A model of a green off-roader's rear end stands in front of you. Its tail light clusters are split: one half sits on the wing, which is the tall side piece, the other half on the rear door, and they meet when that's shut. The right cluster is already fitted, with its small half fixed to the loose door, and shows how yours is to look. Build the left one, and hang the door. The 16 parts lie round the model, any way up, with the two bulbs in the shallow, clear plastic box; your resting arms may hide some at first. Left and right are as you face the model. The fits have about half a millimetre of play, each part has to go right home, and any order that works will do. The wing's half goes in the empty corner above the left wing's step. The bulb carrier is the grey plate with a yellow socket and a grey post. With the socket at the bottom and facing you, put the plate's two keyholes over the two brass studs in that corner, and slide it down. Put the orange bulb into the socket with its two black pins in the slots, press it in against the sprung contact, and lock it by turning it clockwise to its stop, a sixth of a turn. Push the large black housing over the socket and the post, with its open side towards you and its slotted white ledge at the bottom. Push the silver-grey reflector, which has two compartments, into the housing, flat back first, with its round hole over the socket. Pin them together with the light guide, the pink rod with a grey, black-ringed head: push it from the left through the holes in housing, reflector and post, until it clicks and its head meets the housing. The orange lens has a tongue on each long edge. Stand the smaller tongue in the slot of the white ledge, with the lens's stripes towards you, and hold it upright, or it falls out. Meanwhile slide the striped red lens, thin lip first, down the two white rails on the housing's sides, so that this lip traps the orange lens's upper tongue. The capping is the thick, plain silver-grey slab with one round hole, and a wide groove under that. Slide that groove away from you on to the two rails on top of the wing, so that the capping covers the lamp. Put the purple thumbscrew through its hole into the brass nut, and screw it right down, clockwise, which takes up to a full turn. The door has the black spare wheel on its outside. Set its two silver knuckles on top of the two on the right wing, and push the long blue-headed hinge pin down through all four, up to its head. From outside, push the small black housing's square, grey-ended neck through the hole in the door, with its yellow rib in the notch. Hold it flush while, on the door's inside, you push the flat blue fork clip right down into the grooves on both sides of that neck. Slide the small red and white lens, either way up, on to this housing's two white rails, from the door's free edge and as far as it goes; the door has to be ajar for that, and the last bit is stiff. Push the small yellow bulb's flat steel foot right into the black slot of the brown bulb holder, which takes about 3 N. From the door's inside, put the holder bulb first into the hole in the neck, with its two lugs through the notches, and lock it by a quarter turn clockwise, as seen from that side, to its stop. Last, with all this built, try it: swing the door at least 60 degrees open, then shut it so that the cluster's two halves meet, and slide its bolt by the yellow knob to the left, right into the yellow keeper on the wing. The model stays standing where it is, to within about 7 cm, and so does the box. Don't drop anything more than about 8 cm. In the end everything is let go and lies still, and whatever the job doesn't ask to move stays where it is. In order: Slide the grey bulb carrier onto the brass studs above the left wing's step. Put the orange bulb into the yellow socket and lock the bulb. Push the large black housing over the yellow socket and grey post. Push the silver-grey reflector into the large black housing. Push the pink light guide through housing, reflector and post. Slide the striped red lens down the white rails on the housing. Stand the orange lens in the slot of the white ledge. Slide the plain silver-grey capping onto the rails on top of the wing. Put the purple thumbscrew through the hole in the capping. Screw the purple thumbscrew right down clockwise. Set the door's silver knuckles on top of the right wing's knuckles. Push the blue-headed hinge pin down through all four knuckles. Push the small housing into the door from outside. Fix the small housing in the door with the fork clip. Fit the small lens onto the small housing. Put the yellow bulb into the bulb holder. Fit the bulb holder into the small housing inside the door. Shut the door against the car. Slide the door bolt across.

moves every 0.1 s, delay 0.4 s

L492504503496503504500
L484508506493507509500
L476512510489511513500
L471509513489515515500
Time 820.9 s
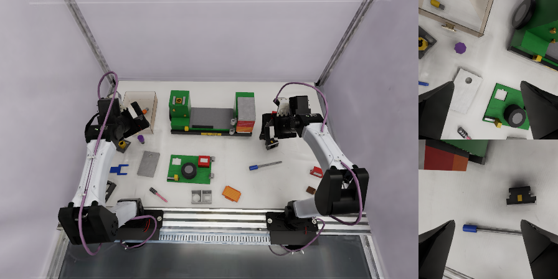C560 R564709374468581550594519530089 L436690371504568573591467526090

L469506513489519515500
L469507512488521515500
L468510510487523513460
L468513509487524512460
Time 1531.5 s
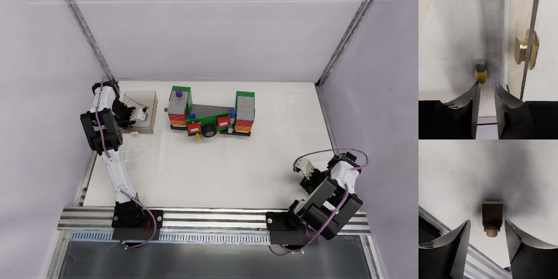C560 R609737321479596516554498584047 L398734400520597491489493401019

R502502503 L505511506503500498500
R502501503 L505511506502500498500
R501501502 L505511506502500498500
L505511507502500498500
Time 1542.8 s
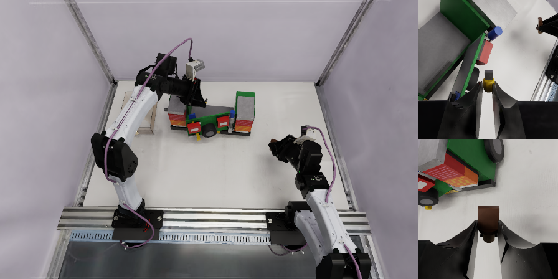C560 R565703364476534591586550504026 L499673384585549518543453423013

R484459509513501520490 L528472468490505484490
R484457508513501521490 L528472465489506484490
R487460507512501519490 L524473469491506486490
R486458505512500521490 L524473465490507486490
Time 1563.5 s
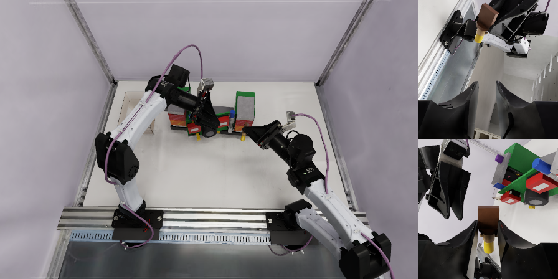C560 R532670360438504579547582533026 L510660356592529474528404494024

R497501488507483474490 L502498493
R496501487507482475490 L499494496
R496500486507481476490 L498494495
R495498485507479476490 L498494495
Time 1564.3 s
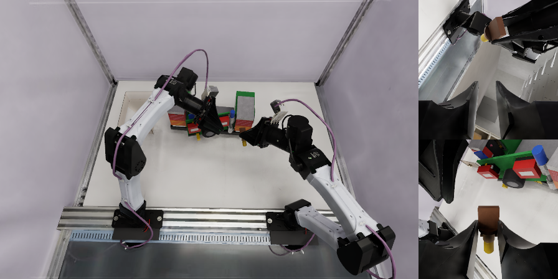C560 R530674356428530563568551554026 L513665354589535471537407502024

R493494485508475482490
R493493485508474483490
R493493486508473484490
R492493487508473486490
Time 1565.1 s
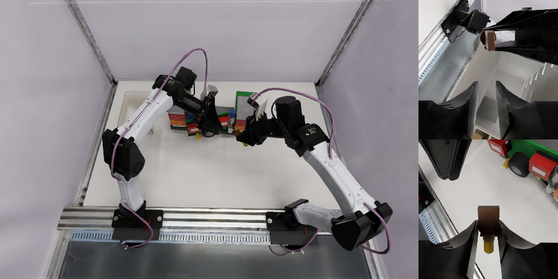C560 R526674353421550537552520583026 L512663353589535471537407502024

R492493488505481494490
R493492489504483496490
R496493490502487498490
R499493490501491500490
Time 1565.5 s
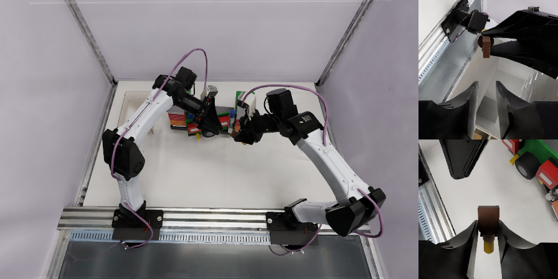C560 R524675352421556525537512592026 L512663353589535471537407502024

R500492490500494501490
R499490491500495501490
R499490492500495502490
R499491493500496502490
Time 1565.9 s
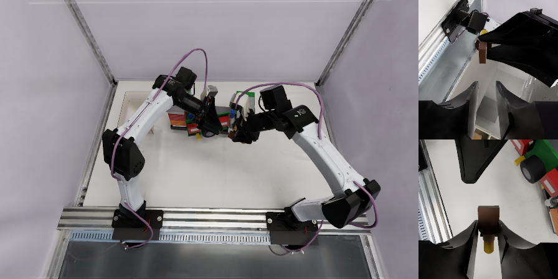C560 R522675352421559518528507596026 L512663353589535471537407502024

R499495495
R499499496
hold
hold
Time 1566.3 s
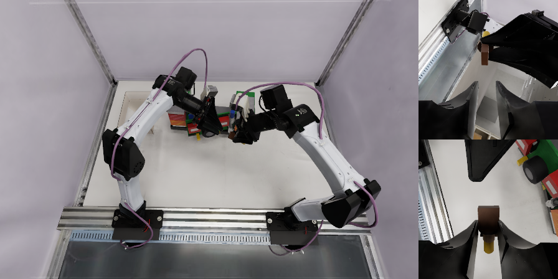C560 R522673350420558516524507597026 L512663353589535471537407502024

R500498501
R500498501
R500499501
hold
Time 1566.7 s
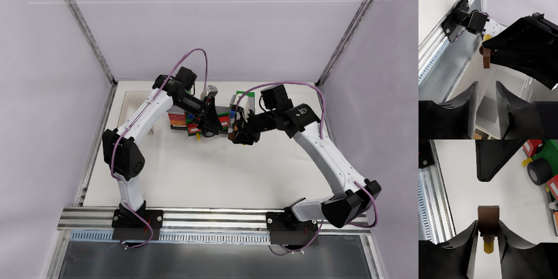C560 R522673349420558514523508597026 L512663353589535471537407502024

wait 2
L505503499
L509505497
L514507496
L516509493
L512507494
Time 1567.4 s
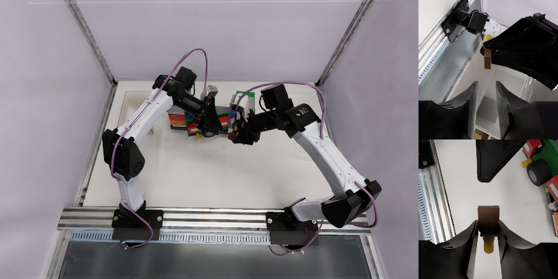C560 R522673349420558514523508597026 L512663353589535471537407502024

L509504496
L507502497
L508502496
L509502494
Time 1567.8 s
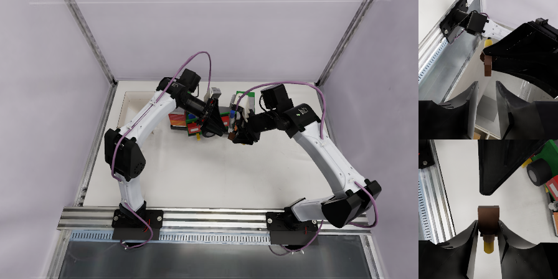C560 R522673349420558514523508597026 L516665352589534469537407504024

L506500494
L506499495
L506499495
L505499495
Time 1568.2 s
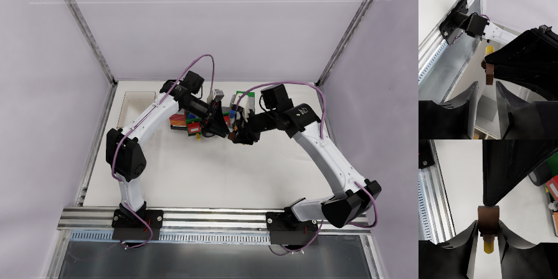C560 R522673349420558514523508597026 L519667351589534470537407504024

L503499494
L500497495
L499496496
L498496496
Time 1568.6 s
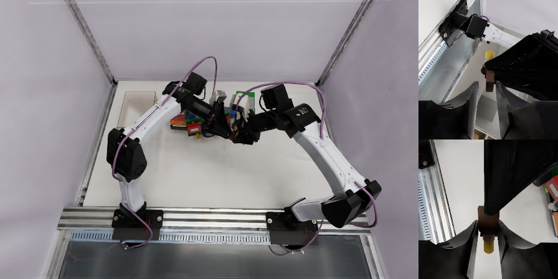C560 R522673349419557515523507597026 L521668351589535470538407504024

L498496496503500499500
L499496496
L499496497
L500498498
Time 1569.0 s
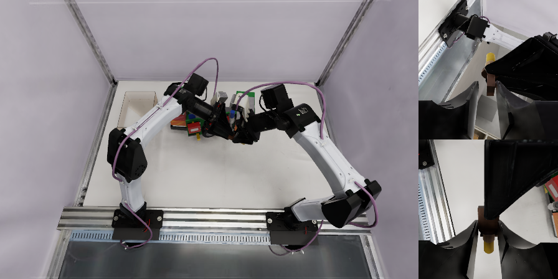C560 R522673349419557515523507597026 L521668351589535470538407504024

hold
hold
hold
hold
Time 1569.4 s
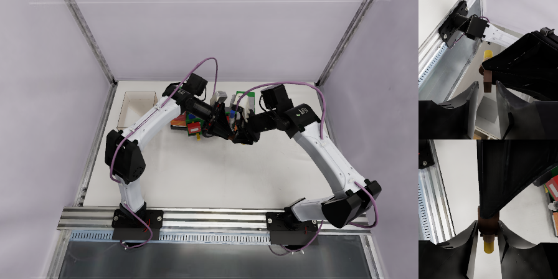C560 R522673349419557515523507597026 L521667350589535471537407502024

hold
L500501500499501500476
L500501500499501500476
L500501500499500500485
L501499500499500500491
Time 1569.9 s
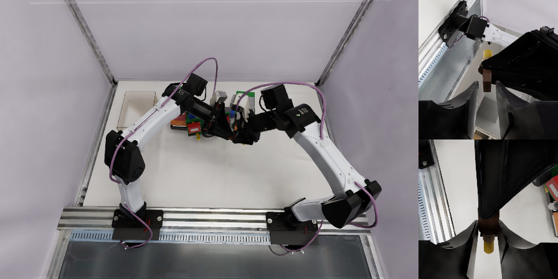C560 R522673349419557515523507597026 L521667350589535471537407502024

L501499500499501500491
L501499500499501500491
hold
hold
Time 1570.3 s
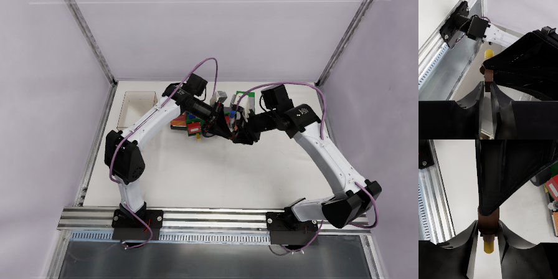C560 R522673349420557515523507597026 L521667350589535471537407501009

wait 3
R500500501500500499516
R500500501500500499516
R500500500500500499515
hold
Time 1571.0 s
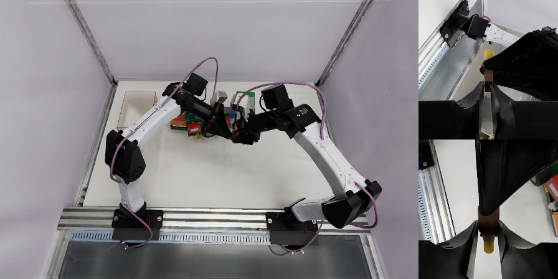C560 R522673349419557515523508597026 L521667350589536471538407501009

hold
hold
hold
R505496500
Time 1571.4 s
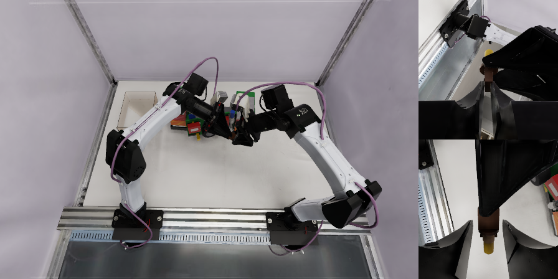C560 R522673349420558515524507597041 L521667350589536470538407502009

R510492500500501500500
R516486498501501501500
R519482496
R518483495
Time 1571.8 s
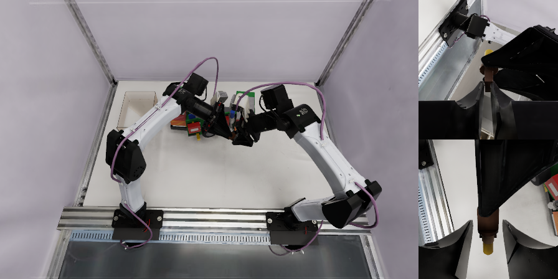C560 R522673349420558515524507597041 L521667350589535470537407502009

R514484492500497502500
R511486490500496502500
R507489491499496502500
R503492492499496503500
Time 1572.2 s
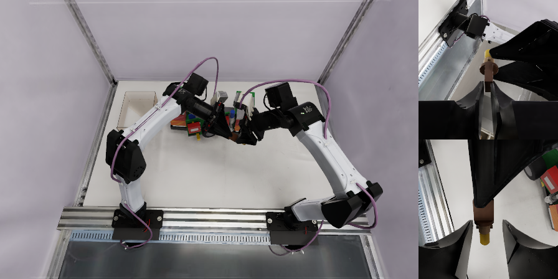C560 R527671350422560518527507596041 L521667350589535470537407502010

R501494493499497503500
R500495495499497503500
R499495496499498503500
R499495497500498503500
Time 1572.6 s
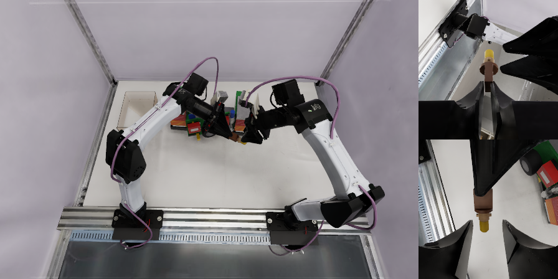C560 R529668349422560517526506596041 L521667350589535470537407502010

R499495498500498503500
R499496498
R499497499
R499498499
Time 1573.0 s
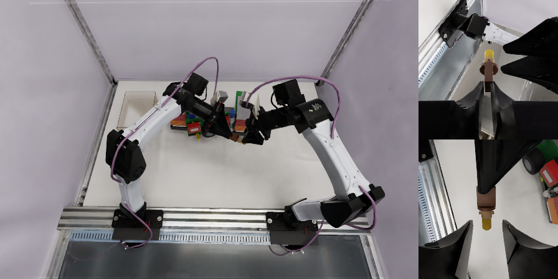C560 R530668348421560515524507597041 L521667350589535470537407502010

hold
hold
hold
hold
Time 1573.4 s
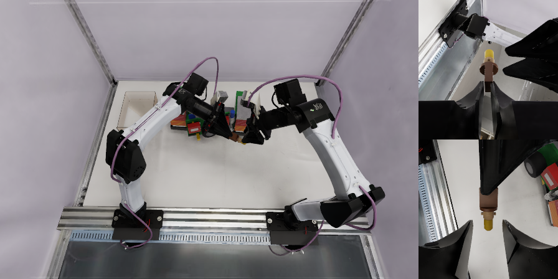C560 R529667348420558514523508597041 L521667350589535470537407502010

L490497502500497499491
L481493503500495497491
L472488502500493496491
L466476502503492493491
L463467498506491491491
L462467494506491489491
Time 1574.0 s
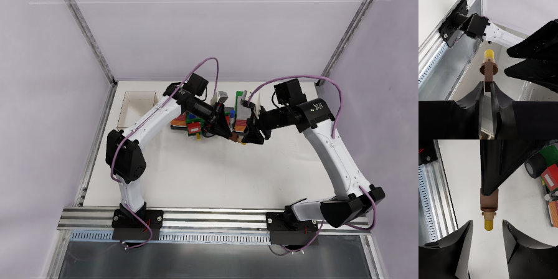C560 R529667348420558514523508597041 L520669350589535470538408504010

R503509505501504496500 L458473492505489489491
R505517510503507493500 L456476492505488489491
R506519511503507492500 L465480494505490491491
R502530517505511490540 L466482492507489490491
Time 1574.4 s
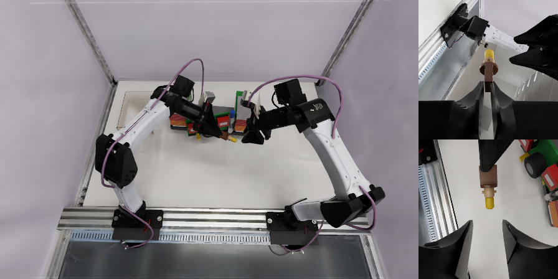C560 R529667348420558514523508597041 L510666351593531479533406508010

R499538522506515489540 L466486490507488489491
R497536522506515490538 L470491490506490491491
R496537526509518491511 L471490492507489491491
R494536531512521493507 L474491492509489490491
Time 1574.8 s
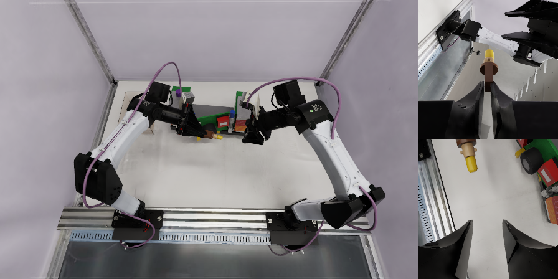C560 R530670350423562518526504596050 L497662349597524492525404509010

R495531527511519495500 L478497493507490492491
R491531529512522496500 L478499492508489492491
R489528534515524498500 L479497492510489491491
R485531536517527500500 L479503490510488491491
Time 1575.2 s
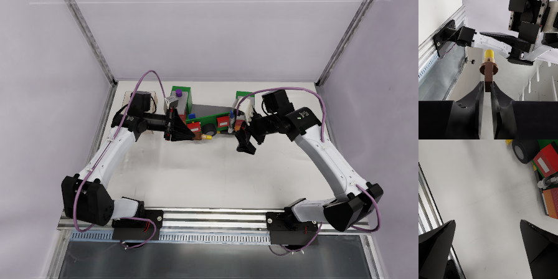C560 R529681352431568526534499594088 L489663346598517503517402510010

R483531535518529502500 L479503489510487491491
R481525537520531506500 L484498491511489491491
R480521538520532508500 L487497492511490491491
R479519536519531511500 L492493496509493494491
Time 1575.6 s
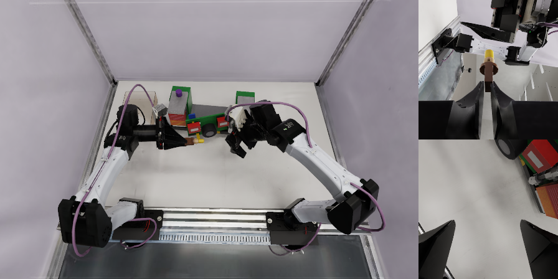C560 R525694357442570541547488587088 L481668341598508517507401508010

R479517534519531513500 L496489500508495496491
R479514529519531515500 L499486504507496498491
R479512526519530517500 L499490505505496499491
R481510521518530519500 L499494505503496500491
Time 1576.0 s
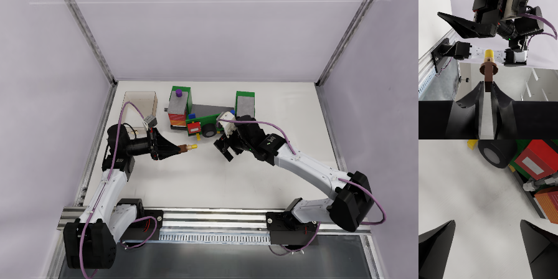C560 R518704362451562561563478574088 L476672337597499526498400504010

R485508518518529520500 L499495505503496500491
R489507515517528521500 L499496505502496500491
R492505512516527522500 L499497505502496500491
R496505514514525521500 L499498505501497500491
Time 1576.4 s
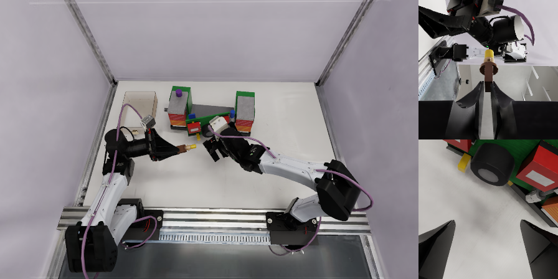C560 R509711367459550576578476558088 L476669336597497526497400499010

R499504516513523520500 L499498505
R503501514510518516500 L499499503
R506500514508514512500 L500499502
R508498513506511508500
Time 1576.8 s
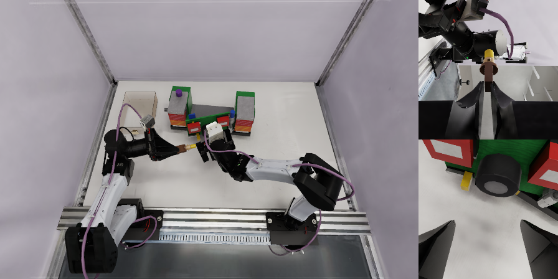C560 R503715369466537587588481543088 L476669336596496527497400498010

R509500513504509506500
R509503513503508504500
R509502514503508504500
R507500515503507504500
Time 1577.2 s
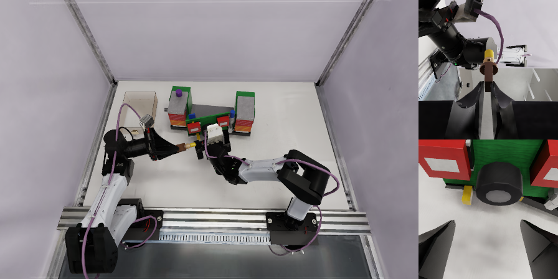C560 R500715373472527592594489532088 L476669337596496529497400498010

R505498513503506504500
R503496511503506504500
R502494509503505505500
R502494507503505505500
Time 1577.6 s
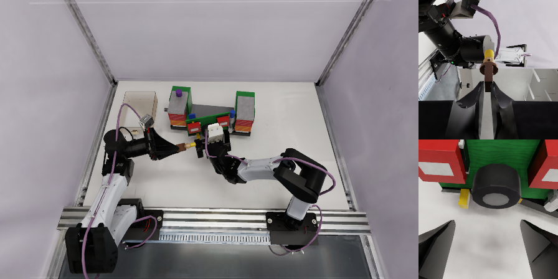C560 R501717375474527593595489530088 L476669337596496529497400498010

R503495507503505504500
R503495507503505504500
R503496506503504504500
R503496505502504503500
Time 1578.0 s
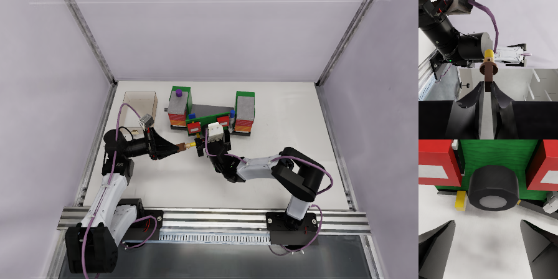C560 R501718376475527593595489529088 L476668338596496529497400498010

R503496503502503502500
R503498501
hold
R501501499
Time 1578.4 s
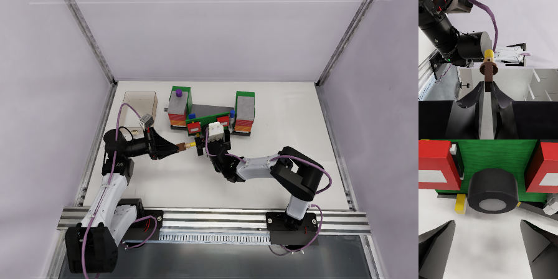C560 R501717378476525594596491527088 L476668338596496529497400498010

R501502499
R500503499
R500503499
R500502499
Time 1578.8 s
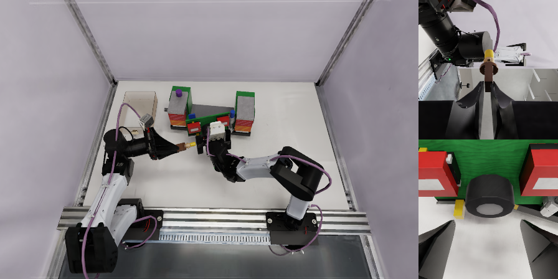C560 R502716378478523595597492524088 L476668338596496529497400498010

R500502499
R500502499
R500502499
R499504505
R498506511
R498506512
R495502513500500500500
R492497512
R490495512501498502500
R492497511501498502500
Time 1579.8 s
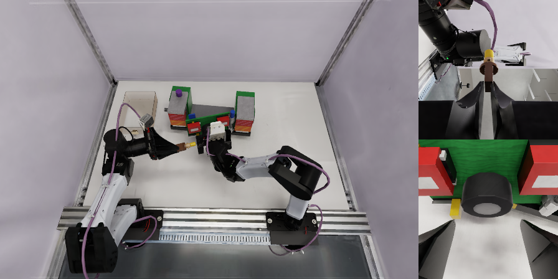C560 R503718380480524595597491523088 L476668338596496529497400498010

R493498510
R492498510501497501500
R490496511501497501500
R491495509502497501500
